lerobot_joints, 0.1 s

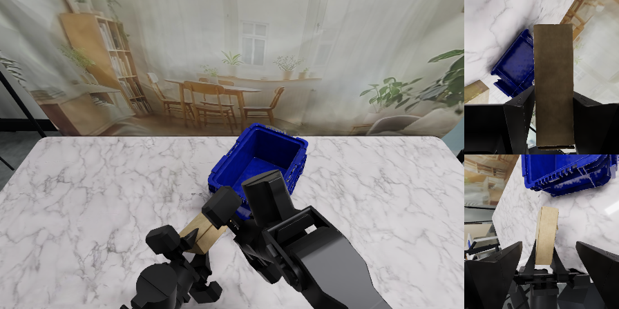R joints 30 82 77 -42 -9 69, 328 -2 234, 49 46 -74, -39 -64 -66, 72. L joints -31 70 26 28 -14 -132, 340 65 169, 92 -28 -28, 39 53 75, 28. Camera 87 -10 707, 69 1 -73, 2 -100 0
{"right_j1.pos": 30.4, "right_j2.pos": 82.3, "right_j3.pos": 76.6, "right_j4.pos": -42.2, "right_j5.pos": -8.8, "right_j6.pos": 68.5, "right_grip.pos": 84, "left_j1.pos": -31.0, "left_j2.pos": 69.9, "left_j3.pos": 25.8, "left_j4.pos": 27.5, "left_j5.pos": -13.7, "left_j6.pos": -132.4, "left_grip.pos": 32}

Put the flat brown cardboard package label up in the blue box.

{"right_j1.pos": 30.4, "right_j2.pos": 82.3, "right_j3.pos": 76.6, "right_j4.pos": -42.2, "right_j5.pos": -8.8, "right_j6.pos": 68.5, "right_grip.pos": 84, "left_j1.pos": -31.4, "left_j2.pos": 70.8, "left_j3.pos": 26.2, "left_j4.pos": 27.8, "left_j5.pos": -14.5, "left_j6.pos": -134.2, "left_grip.pos": 24}
